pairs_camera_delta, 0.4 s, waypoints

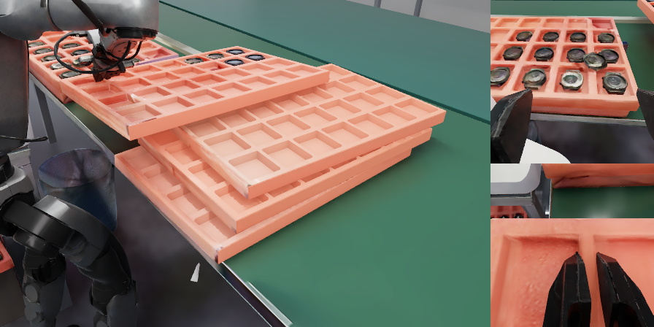R -320 -189 957, -47 29 83, 78 -30 55, 10. L -569 -296 1011, 69 -12 71, 69 40 -60, 80. Camera 460, 1 -84 -53

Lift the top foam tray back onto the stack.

R: position x=+17 y=-3 z=+0 rotation rx=+1.0 ry=+1.1 rz=+0.1 grip=-10 | L: position x=+0 y=+0 z=+0
